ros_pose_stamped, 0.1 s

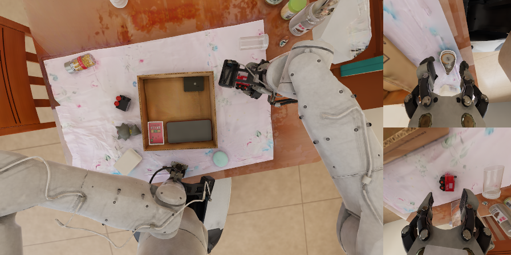R 544 -123 80, 1 17 -98, 100 -5 0, 65. L 185 48 30, 0 -4 -100, -100 6 0, 56. Camera 444 44 706, -13 -2 -99, 18 -98 0
right_pose: {position: {x: 0.5440, y: -0.1225, z: 0.0803}, orientation: {x: -0.720, y: -0.688, z: -0.063, w: 0.061}}
right_gripper: {position: 0.0651}
left_pose: {position: {x: 0.1846, y: 0.0476, z: 0.0305}, orientation: {x: 0.684, y: -0.730, z: 0.014, w: 0.012}}
left_gripper: {position: 0.0564}

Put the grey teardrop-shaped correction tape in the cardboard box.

right_pose: {position: {x: 0.5441, y: -0.1227, z: 0.0803}, orientation: {x: -0.720, y: -0.688, z: -0.062, w: 0.060}}
right_gripper: {position: 0.0660}
left_pose: {position: {x: 0.1836, y: 0.0474, z: 0.0140}, orientation: {x: 0.682, y: -0.731, z: 0.012, w: 0.012}}
left_gripper: {position: 0.0560}
